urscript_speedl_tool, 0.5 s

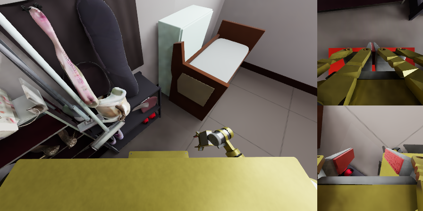R 294 885 237, -17 98 13, -2 13 -99, 70. L -501 1092 -78, -26 91 32, 77 0 63, 0. Base. Camera 597, 0 83 55, 100 0 0

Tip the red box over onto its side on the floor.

speedl(in_tool([0.000, 0.000, 0.000, 0.00, 0.00, 0.00]), a=5) # right
rq_move(35) # right
speedl(in_tool([-0.015, -0.007, -0.010, 0.01, 0.00, 0.00]), a=5) # left
rq_move(255) # left
set_base([0.000, 0.000, 0.000])
